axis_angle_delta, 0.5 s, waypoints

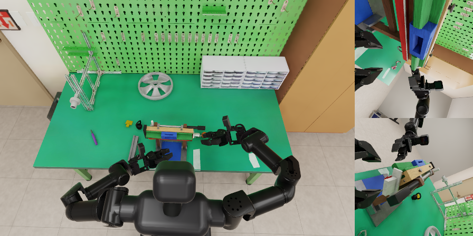R 451 -158 261, 7 92 -38, 88 -24 -42, 56. L 374 46 212, 49 -87 -10, -75 -48 45, 39. Camera -151 -29 1428, 54 2 -84, 4 -100 0

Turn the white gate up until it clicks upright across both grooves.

right position: 2.8 -0.6 -1.5; rotation: 0.76 0.65 -0.04 29.7; gripper: 5.6
left position: 0.0 0.0 0.0; rotation: -0.76 0.65 -0.03 0.1; gripper: 4.0
